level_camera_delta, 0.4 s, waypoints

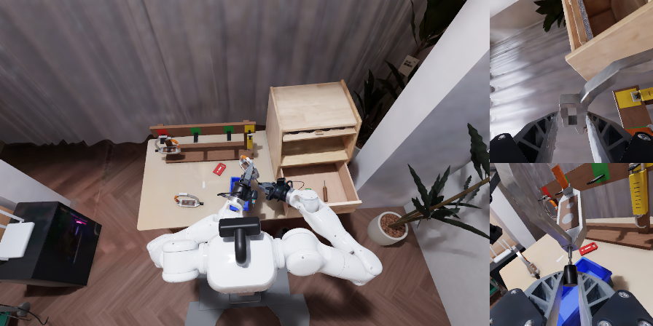R 67 1139 522, -81 33 49, 59 40 70, 15. L 8 991 554, 36 -24 90, -20 92 33, 26. Camera 1333, -1 87 50, 100 1 0

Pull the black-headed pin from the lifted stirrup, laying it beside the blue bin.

R530519465500500499485 L500501500500500500474
